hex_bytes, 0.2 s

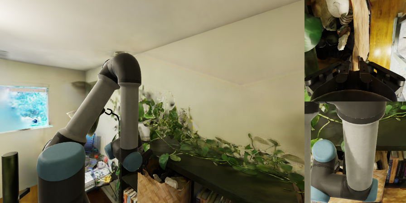R -38 468 726, 24 94 25, -66 35 -67, 14. Camera 413, 0 5 100, 100 -3 0

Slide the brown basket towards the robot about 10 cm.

8028307F07E47FF801FFF
